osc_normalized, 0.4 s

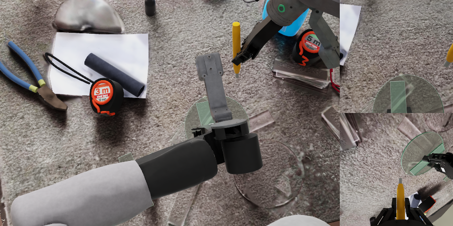R 428 -239 115, 5 46 -89, -54 76 36, 15. L 346 -133 19, 36 -10 -93, -27 -96 0, 29. Camera 126 80 1050, 27 -14 -95, -47 -88 0

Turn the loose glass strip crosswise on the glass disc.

[0.002, -0.001, 0.000, 0.000, 0.000, 0.000, 1.00, -0.004, 0.001, 0.056, -0.002, 0.000, -0.024, 0.58]
